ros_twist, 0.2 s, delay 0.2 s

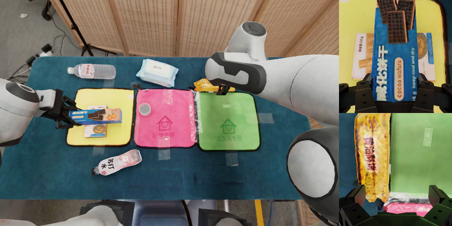R 602 -178 108, 1 9 -100, -99 -12 -2, 85. L 401 403 83, 8 -48 -87, -99 -15 0, 45. Camera 153 -4 850, 37 3 -93, 9 -100 0

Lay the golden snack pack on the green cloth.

right_twist: {linear: {x: 0.033, y: -0.008, z: -0.020}, angular: {x: 0.00, y: 0.00, z: 0.00}}
right_gripper: {position: 0.085}
left_twist: {linear: {x: 0.001, y: -0.004, z: 0.000}, angular: {x: 0.00, y: 0.00, z: 0.00}}
left_gripper: {position: 0.005}
